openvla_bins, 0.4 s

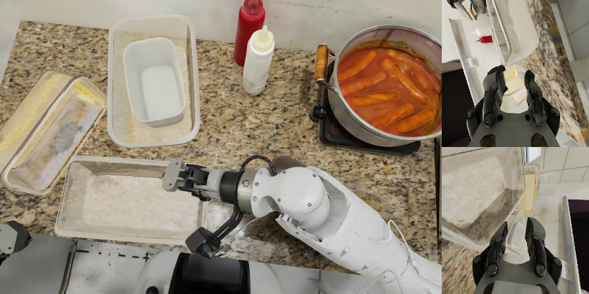R -92 62 616, -90 -6 43, -36 -43 -83, 37. L -392 174 639, 73 -45 51, -32 43 85, 37. Camera 771, 0 -24 -97

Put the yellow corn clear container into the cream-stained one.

85 112 131 132 124 130 79 128 128 128 128 128 128 81
